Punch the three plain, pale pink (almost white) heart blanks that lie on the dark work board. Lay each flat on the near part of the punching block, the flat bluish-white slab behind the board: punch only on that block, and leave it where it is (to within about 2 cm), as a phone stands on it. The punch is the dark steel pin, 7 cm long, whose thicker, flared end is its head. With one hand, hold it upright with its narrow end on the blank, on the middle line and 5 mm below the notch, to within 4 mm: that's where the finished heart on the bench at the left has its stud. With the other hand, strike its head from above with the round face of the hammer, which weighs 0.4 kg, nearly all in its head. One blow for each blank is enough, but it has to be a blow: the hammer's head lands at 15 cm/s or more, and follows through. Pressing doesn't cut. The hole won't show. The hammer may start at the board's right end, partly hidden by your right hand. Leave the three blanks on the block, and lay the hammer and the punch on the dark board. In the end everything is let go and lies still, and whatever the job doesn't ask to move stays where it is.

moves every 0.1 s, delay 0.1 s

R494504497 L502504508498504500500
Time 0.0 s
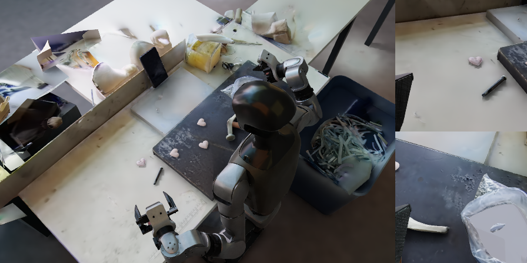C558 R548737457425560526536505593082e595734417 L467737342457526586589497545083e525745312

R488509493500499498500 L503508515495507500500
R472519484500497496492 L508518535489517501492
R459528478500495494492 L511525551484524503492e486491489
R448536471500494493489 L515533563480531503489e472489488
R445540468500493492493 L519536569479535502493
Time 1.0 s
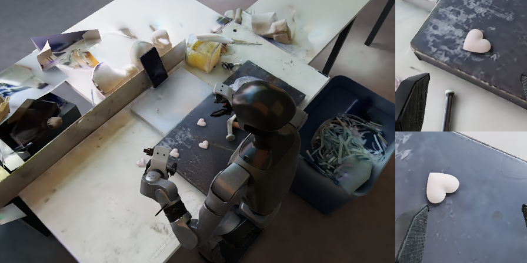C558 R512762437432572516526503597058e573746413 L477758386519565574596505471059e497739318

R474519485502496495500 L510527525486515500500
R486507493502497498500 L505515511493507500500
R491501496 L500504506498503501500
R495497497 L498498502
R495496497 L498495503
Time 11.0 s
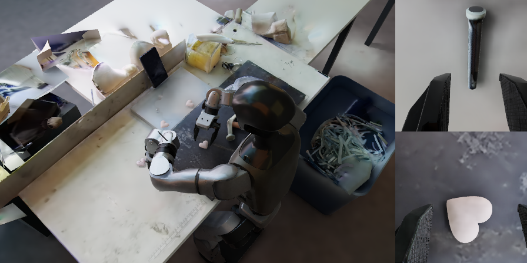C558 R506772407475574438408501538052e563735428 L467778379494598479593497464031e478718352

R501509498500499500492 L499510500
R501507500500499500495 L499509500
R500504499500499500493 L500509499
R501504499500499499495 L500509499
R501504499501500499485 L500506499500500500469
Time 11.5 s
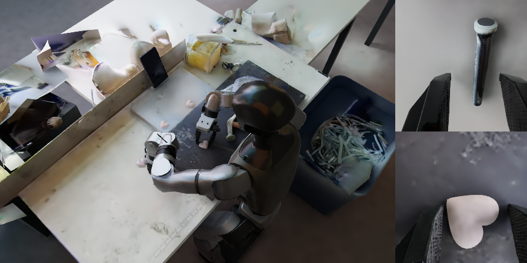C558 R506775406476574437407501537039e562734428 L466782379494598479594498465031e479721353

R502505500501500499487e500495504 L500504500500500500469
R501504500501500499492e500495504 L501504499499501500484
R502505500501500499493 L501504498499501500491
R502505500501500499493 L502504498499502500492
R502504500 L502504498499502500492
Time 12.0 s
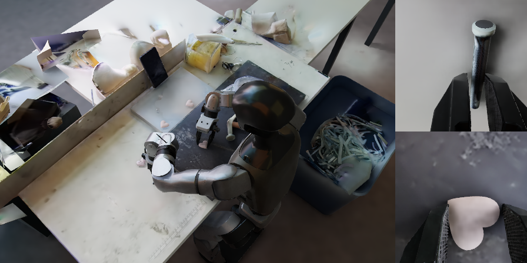C558 R506775406476574437407501537033e562733429 L466782380494598480594498466010e479721353

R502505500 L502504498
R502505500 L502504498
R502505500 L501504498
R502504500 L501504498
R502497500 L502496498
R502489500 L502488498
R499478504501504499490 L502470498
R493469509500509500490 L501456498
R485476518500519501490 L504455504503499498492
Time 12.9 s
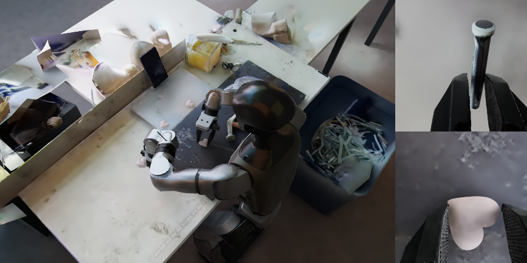C558 R506770408473575440409501542032e563732430 L465772380492598481593501464010e477717352

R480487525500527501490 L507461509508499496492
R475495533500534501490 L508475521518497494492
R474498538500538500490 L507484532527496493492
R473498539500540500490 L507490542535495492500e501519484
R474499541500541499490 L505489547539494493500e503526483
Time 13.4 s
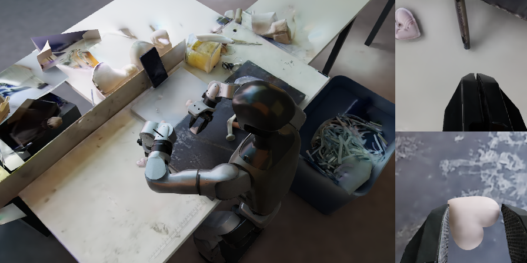C558 R496766419450574456435501576032e563731431 L467763387499600502595502469000e475712348

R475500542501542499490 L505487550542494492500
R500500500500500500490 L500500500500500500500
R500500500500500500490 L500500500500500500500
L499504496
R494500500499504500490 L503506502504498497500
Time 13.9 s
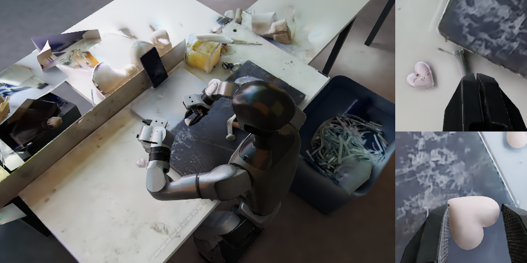C558 R491767426440575471459502591032e561733429 L468763396504596527596504474000e476717344

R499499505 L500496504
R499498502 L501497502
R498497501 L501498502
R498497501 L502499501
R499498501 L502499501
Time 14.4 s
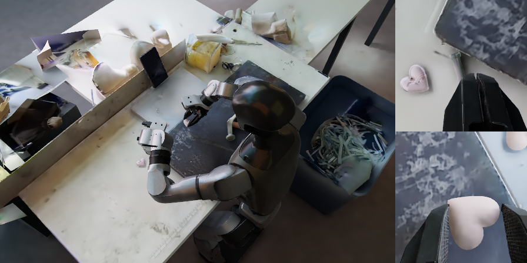C558 R490767427439575472462503592032e560733428 L468764396504595530597504475000e477720344

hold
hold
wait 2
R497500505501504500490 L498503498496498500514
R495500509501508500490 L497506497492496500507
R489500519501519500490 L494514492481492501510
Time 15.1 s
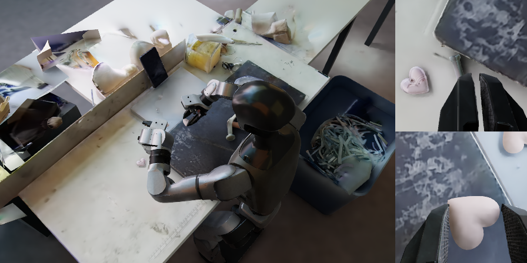C558 R489766427438574474463502593032e559733428 L468764397504596529597503476006e477719346

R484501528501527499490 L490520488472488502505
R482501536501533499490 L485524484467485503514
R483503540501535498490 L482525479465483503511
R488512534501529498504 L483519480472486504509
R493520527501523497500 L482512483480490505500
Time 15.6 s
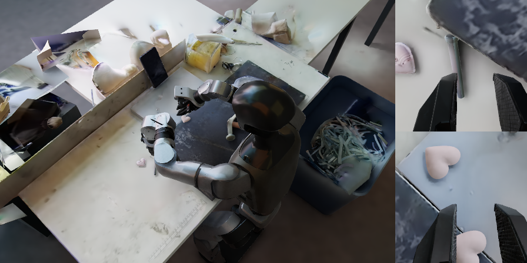C558 R480766440433574504507501600023e551735424 L467773395504599487600495492025e481716363

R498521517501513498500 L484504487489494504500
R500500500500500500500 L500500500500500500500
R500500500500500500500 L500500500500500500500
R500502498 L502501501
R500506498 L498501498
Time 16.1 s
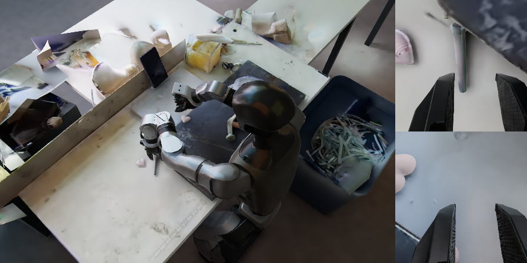C558 R479769445434574511518501598024e548735422 L467775393505598481600494496026e485716369

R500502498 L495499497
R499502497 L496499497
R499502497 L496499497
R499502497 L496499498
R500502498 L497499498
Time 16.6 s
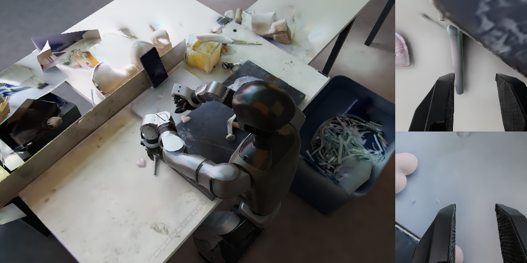C558 R479770444434575511518502598024e548735421 L466775393505598480600494497026e486716370

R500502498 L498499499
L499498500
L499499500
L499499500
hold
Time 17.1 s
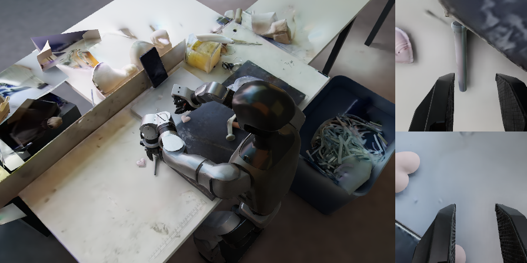C558 R479770444435575511518501598024e548735421 L466775392504598480600495497026e486716370

hold
R502500499500496500500 L499500499
R504499497500492500500 L498501499
R509498492500481500515 L497501497499499501500
R513497488500472500515 L496502495
R514497484500466500519 L496502494499499502500
R513497479498464500512 L495503494499499502500
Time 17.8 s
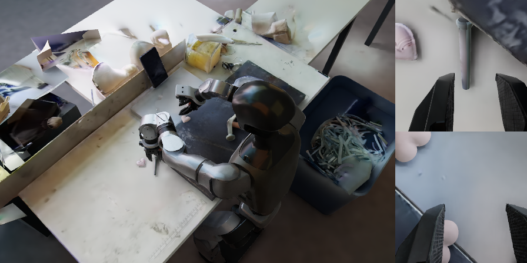C558 R483770443435576497494499600041e552734425 L465775392504598479600496498026e486716370

R510498484498472500510 L496503495499499502500
R507497490499481501505 L497503496
R503497495499491501500 L498502497
R501496500499497501500 L499502497
R500497502 L500502498
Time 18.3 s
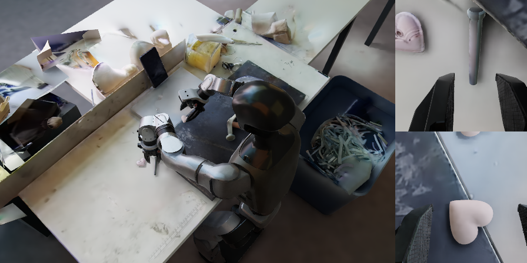C558 R487770437440576475462501592054e555730429 L463775390502598478600498499026e485716369

R500497503 L500502498
R499496503 L500502499
R500496503 L499502499
R500497503 L500501499
R499498502
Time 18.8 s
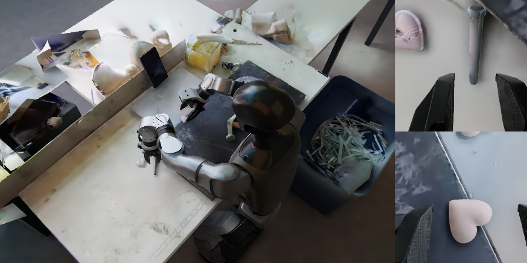C558 R487770437440576474462501592054e555730429 L463775390502598478600498499026e485717369

hold
hold
hold
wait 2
R501506498501497500500 L500506498499499501500
R502513496501494501500 L500511497
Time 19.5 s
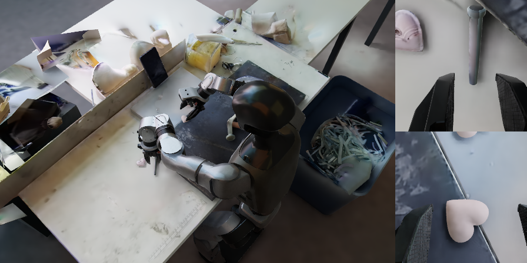C558 R487770437439575474462501592054e555730429 L464776390502598478600498499026e485717368

R502516497501495500492 L500513498500499500496
R502517498500497499492 L499512500
R503514500501499498491 L499510501
R502512500501499499495 L499508501
R502508500501500499494 L499507500
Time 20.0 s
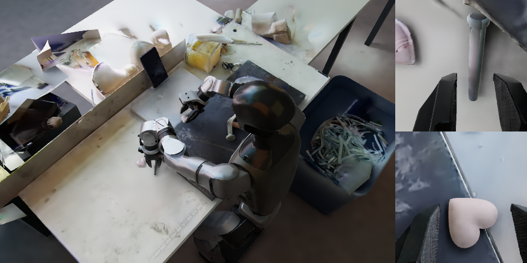C558 R487774436439574471458501591043e554731428 L464781389502598478600498500023e487720369

R502507500 L500507501
R502506500501500499485 L500505501500501500477
R502506500501500498486 L500504500500501500478
R502505499501499499492 L500502499500502501491
R503505499501499498493 L502502499500501500491
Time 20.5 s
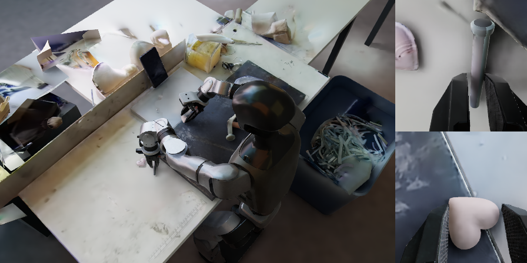C558 R487775436439574471458501591032e554731428 L463782389502598479600498501010e488721370

R502504499501499498493 L503502500499501500491e502502502
R502504499 L503502500e504502503
R502504499 L502502499
R502504499 L502502500
R502504500 L503502500
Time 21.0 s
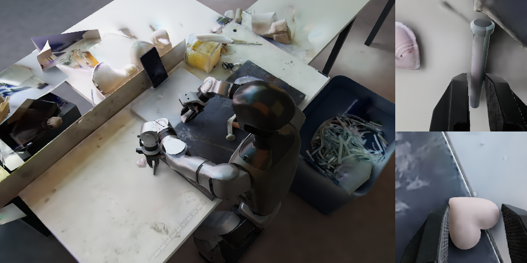C558 R487775436440574471457501590032e554731428 L463782389500598478600500501010e488721370

R502504499 L502502499
R502496500500502499490 L502495499
R501489501500504499490 L501488498
R497485504500512500490 L500475497
R490482510500520501504 L498465499
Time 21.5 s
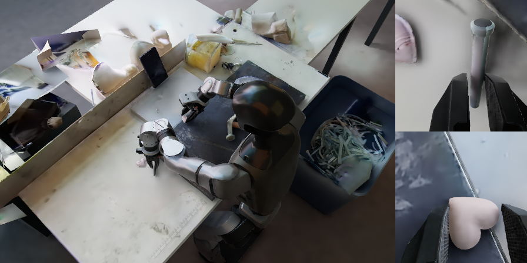C558 R488774436441576473460501592032e554732428 L463780388502597478600498500010e486719368

R484485514499530502500 L500456504503501500491
R482490515499536502490 L503453508506501499491
R484495516499535501490 L506464518515501499491
R489498517499531501504 L508477526524501499491
R494502514500520500500 L510485538534501499491
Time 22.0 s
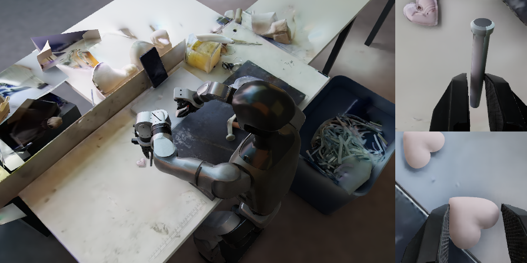C558 R481771441435576502503500600032e551735424 L463764390501599487600499499010e480711362

R497505511501511501500 L509485545541501499491
R499506507501505501500 L507483549545500500491
R497505504501502502490 L502478549547499502491
R497502502501500501514 L499475549548499503491e512538477
R498499502501500501515 L498473548548499504491e517537480
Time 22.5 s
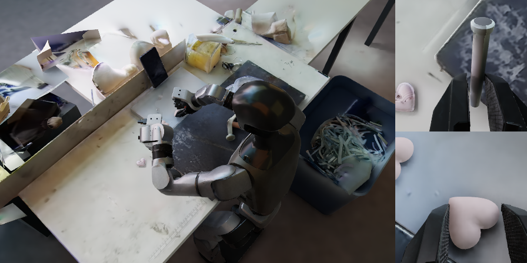C558 R480775444436576511517501598034e548736421 L468765405505591541600496498010e481726351

R498497501501500501510 L502473547548500502491
R498496501 L503473547548500502491
R498496500 L499473544546500503491
R498496500 L499475540543499503491
R498497500 L497482530534499503491
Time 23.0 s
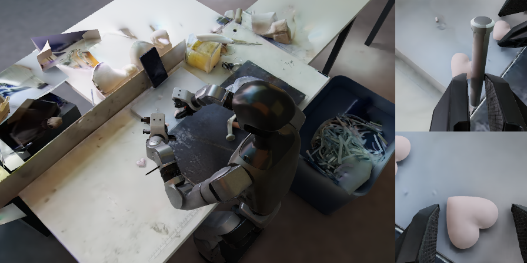C558 R480775444436576511518501598045e548736420 L471760424505548588600497496010e492742346

R499498500 L498489521525499502491
R499498501 L496496510514499502491
L498500505507500502491
L498500502504500502491
L500501502503501502491
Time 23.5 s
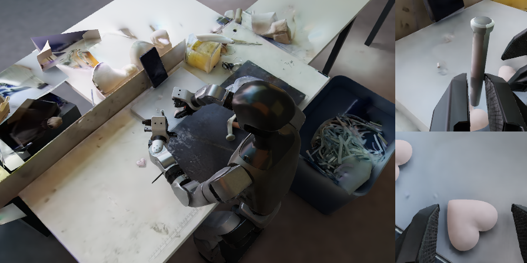C558 R479774444435575511518501598045e548736420 L470761431503524597600499498010e497745349

L500496503503501501491
L500494503
L501491503503501501491
L501490503503501501491
L501490503503500501491
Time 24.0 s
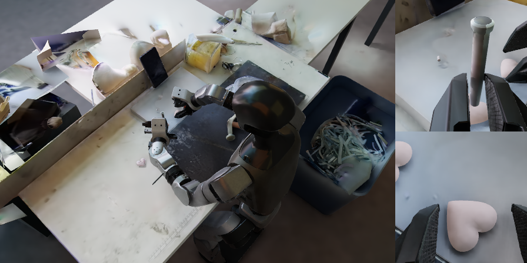C558 R479774444435575511518500598045e548736420 L470763431503524597600499497010e497745349

L501490503503500501491
L500493503
L499497501
L499498501
hold
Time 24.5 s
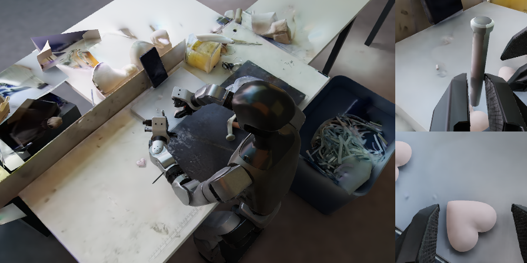C558 R479774444435575511518500598045e548736421 L471761431503522597600500497010e497745350

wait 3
R500494500500500500507
R500487500500500500507
R503478498500499500505
R505473497
R518478493499498503500
R529485489499496505500
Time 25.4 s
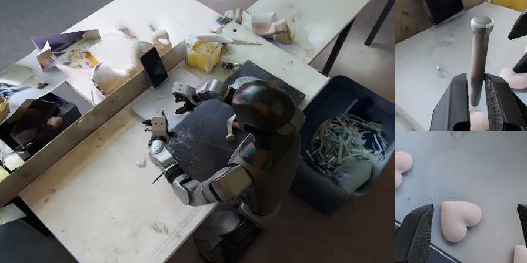C558 R481767445435575513518498598053e551735422 L470761431503522598600500497010e497745350

R547491485499494507500
R557491482500492509500
R564490478500492508500
R563487476500493508500
R562486475500495503500
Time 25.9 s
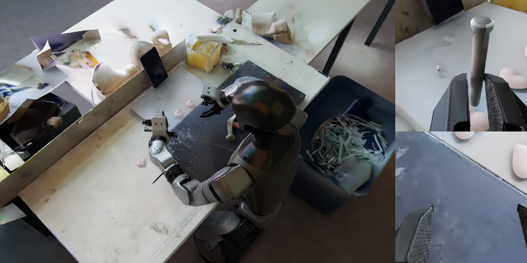C558 R507766440430571508511500599053e575741420 L470761431503522598600500497010e497745350

R563488476500497499500
R558492477500498496500
R555497479500499495500
R538501487500499496500
R526505493500499497500
